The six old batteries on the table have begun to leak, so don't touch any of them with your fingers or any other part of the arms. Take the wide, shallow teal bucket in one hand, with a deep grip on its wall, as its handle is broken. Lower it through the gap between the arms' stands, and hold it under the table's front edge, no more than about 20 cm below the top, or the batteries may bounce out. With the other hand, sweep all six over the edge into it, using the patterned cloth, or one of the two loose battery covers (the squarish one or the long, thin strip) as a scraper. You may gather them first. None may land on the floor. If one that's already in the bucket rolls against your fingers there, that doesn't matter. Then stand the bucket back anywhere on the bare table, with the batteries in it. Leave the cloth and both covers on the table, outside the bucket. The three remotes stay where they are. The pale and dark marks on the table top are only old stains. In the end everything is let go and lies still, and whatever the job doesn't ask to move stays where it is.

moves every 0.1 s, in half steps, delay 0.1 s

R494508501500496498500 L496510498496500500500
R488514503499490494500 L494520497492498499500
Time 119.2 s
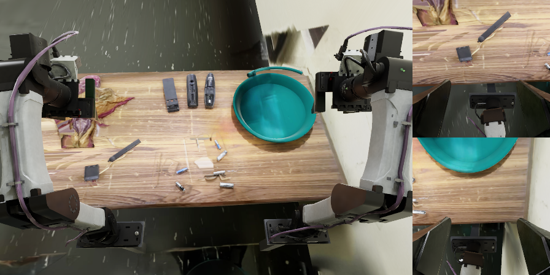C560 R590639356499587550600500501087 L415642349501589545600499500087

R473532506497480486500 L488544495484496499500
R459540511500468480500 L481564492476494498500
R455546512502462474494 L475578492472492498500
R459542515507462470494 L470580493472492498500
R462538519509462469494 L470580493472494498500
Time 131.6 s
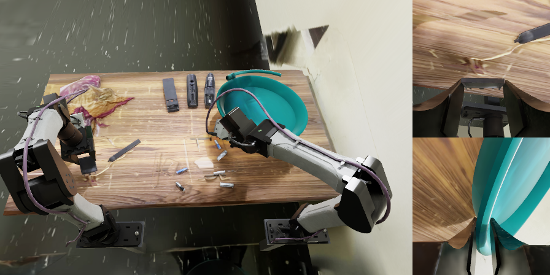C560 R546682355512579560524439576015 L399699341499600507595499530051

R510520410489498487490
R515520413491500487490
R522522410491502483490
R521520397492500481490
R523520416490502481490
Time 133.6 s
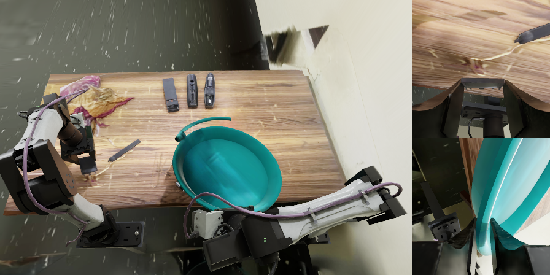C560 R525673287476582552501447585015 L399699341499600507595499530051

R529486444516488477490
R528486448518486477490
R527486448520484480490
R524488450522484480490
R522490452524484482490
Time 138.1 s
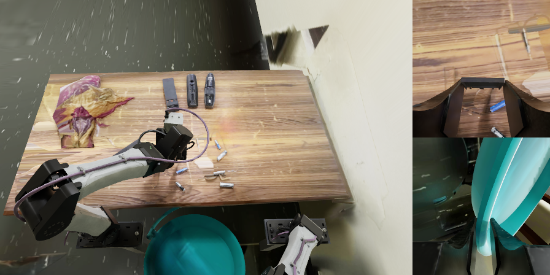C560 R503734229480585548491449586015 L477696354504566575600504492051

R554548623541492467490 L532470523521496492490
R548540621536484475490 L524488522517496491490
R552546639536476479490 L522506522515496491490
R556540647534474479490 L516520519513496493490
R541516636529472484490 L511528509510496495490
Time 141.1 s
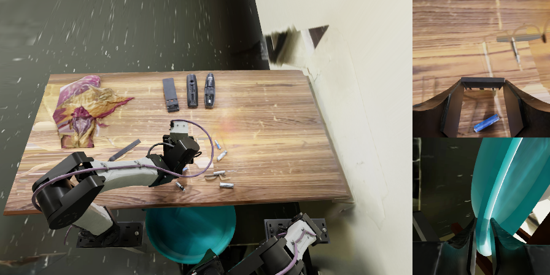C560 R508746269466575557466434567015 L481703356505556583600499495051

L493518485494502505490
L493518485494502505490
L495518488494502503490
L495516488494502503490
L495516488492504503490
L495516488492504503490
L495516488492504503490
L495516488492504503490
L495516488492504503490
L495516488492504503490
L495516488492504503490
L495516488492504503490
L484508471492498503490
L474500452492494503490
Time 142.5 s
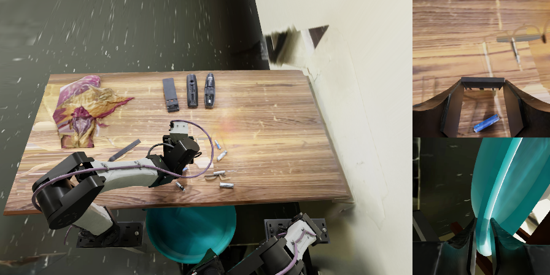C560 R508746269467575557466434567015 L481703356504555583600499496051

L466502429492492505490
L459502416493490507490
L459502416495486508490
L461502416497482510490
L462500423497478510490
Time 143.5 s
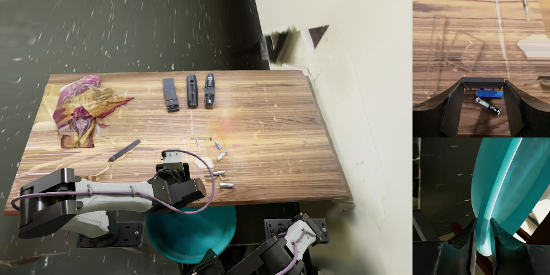C560 R508746269467575557466434567015 L479703328496556583600496507051

L475498438495486510490
L477500436493486509490
L478500432493488507490
L480500430491488507490
L482500426492488505490
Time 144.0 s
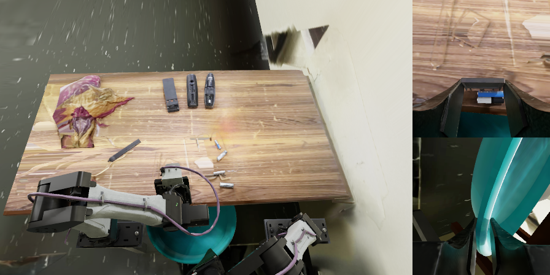C560 R508746269467575557466434567015 L478702317492553584599498510051

L484500426490488505490
L485488444490488503490
L485476463488488503490
L489448483490488503490
L498418496494492503490
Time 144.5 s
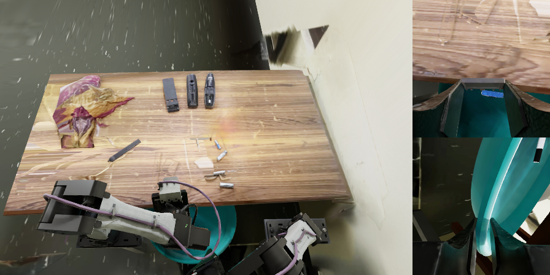C560 R508746269467576556466435568016 L476702307488557581599500515051

L504418502
L520430530502500498490
L531444555504502500490
L552450571504506498490
L574452579506510495490
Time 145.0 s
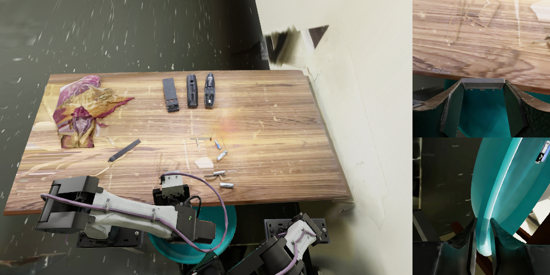C560 R508746269467576556466435568016 L479696311483560578598504518051

L583456581508514495490
L589460586510514495490
L572464572512512497490
L574462573514512497490
L578458579514512495490
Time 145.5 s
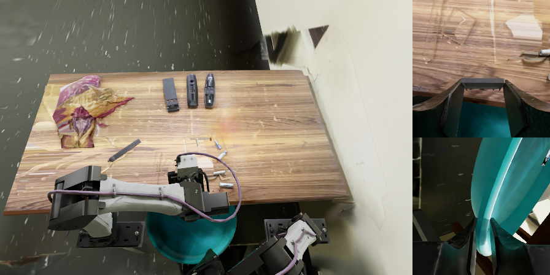C560 R508746269467576556466435568016 L489696321487563577599504513051

L585456592515510493490
L570458578515508493490
R504500500 L572458576515508493490
R508500501 L575458581514508495490
R512500503 L583456591513506493490
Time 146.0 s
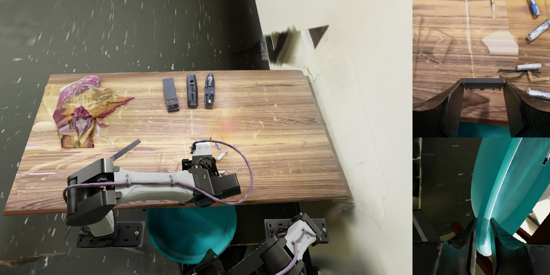C560 R509746269467576557465435567016 L499695332490562578599505509051

R508500501 L568458578513504493490
R516498497 L568460576511506491490
R523496494 L572462578511506493490
R533496495 L579462589511506491490
R541492493497502508490 L569480580511504491490
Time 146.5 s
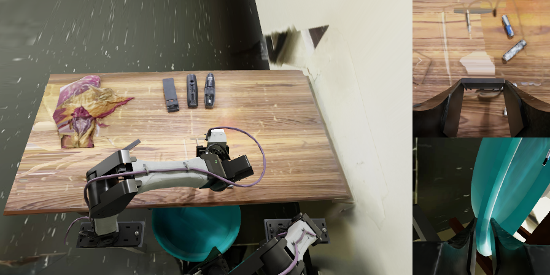C560 R515747271470575558463434566016 L510695344492562578600505506051

R543490490495502510490 L555498567511504493490
R545488488493502511490 L540502548511504493490
R547490488493502511490 L533498537511502491490
R549492490493504509490 L527482534511500489490
R547494492493504507490 L519476532511498489490
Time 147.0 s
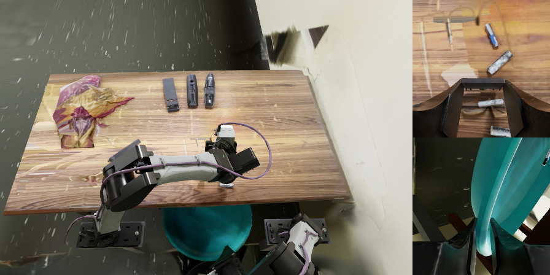C560 R526747272468575558463433565016 L516700348494562578600505503051

R537494491493506507490 L514476529511498493490
R531494493494506505490 L512478527511498493490
R527496490494504503490 L510478527510498495490
R529496492494504501490 L508478527510498495490
R529496494 L506480525508496497490
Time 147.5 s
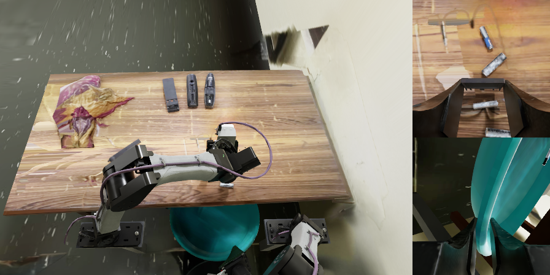C560 R532746272466574558466433565016 L517700350496561579600503503051

R526496496496504500490 L504482518508496497490
R522498496496504500490 L505484512506498499490
R522498496 L507484509506498499490
R526496496 L505486506
R526496498496502496490 L504490504
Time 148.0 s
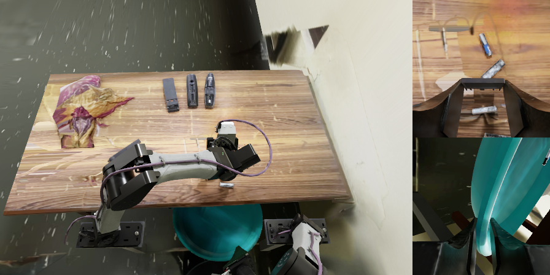C560 R535746272465574558467432566016 L517698352496559581600502504051

R522496498496502496490
R518496500497502494490
R514498497497504494490
R514498497497502494490
R512498497496502496490
R512498497498502496490
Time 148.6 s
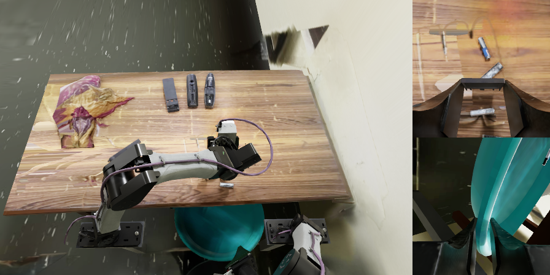C560 R536746271465574557467433567016 L517697352495558581600502505051

R512498499
R510498501
R508496503
R507496507
R505496506
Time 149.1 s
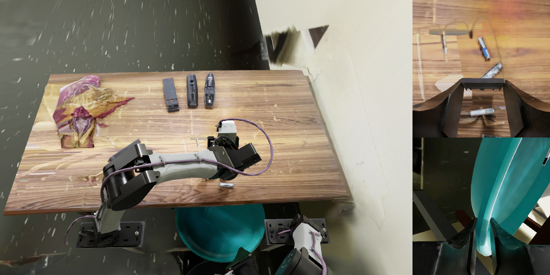C560 R537746271466575556468434568016 L517697352495558581600502505051

R504496504
R502498504
hold
hold
hold
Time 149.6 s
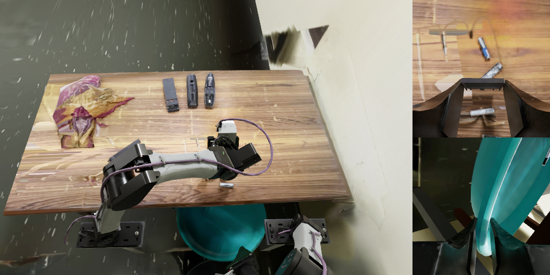C560 R538746271467575557467434567016 L517697352495558581600502505051

L497514486
L496528474500496498490
L482534456500492500490
L467538439500488502490
L462532427497490506490
L460520424500492504490
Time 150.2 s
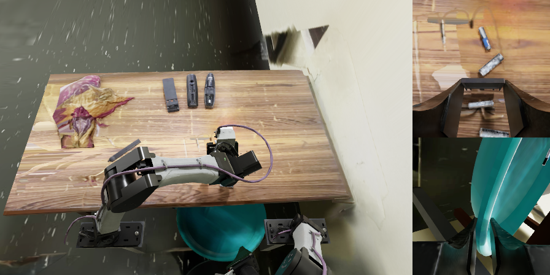C560 R538746271467575557467434567016 L517701345494559581600500508051

L470510423502496504490
L479504420
L487498419500502502490
L487498417498504504490
L489498419498508504490
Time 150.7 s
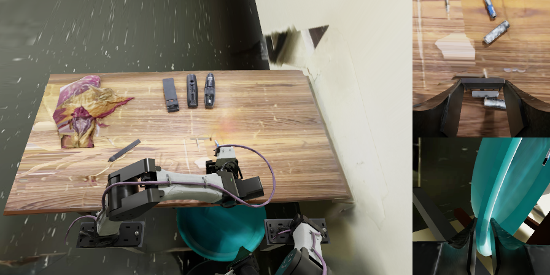C560 R538746271467575557467434567016 L517703331494557582600499507051

L489498417498510504490
L489498417498512504490
L489498417496512504490
L487498423496510504490
L484498426496508504490
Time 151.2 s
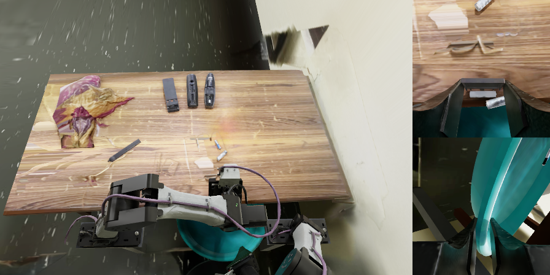C560 R538746271467575557467434567016 L520702316502557582600499498051

L482486448496504504490
L481474468
L483446491
L484422499
L480428528496492502490
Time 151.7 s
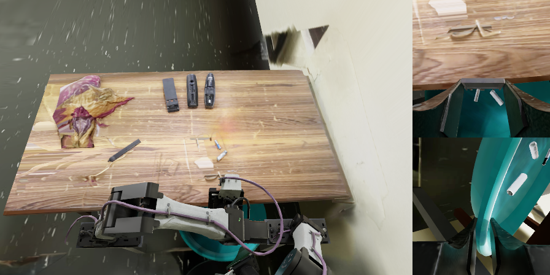C560 R538746271467575557467434567016 L520699310503556583600501496051

L473440558496488502490
L468456574496484504490
L467466583496484504490
L475470580496488502490
L479474579496490502490
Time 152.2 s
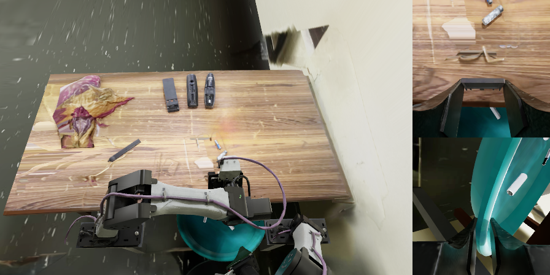C560 R538746271467575557467434567016 L517694324492556582600502508051

L491476553496494498490
L499478554496494496490
L499482560496494496490
L498488576496490498490
L497496560496492498490
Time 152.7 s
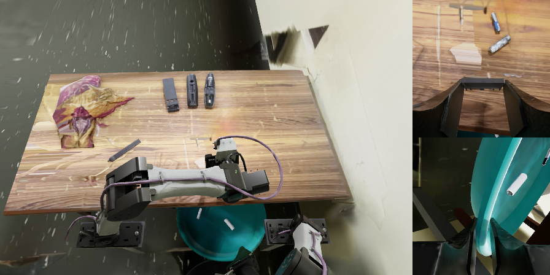C560 R538746271467575557467434567016 L515690336486556582599501516051

L497504560496492500490
L497508560494494501490
L500506574494490499490
L499504558496492500490
L497504562496492500490
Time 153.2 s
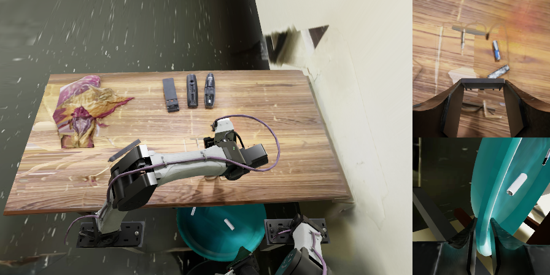C560 R538746271467575557467434567016 L513689351479556580597500525051

L497504562494492501490
L498504576494490499490
L491506555494494501490
L483510555492492505490
L489508557492492505490
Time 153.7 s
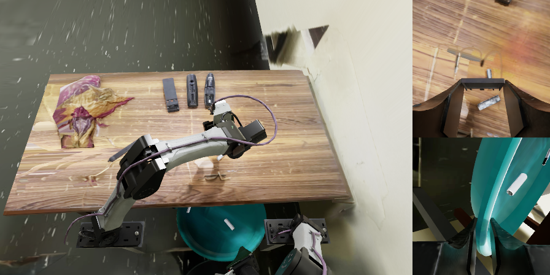C560 R538746271467575557467434567016 L511689367472556578594498535051

L494506572492490503490
L486512549491494507490
L476516548489492509490
L480514544489494509490
L488512549490494505490
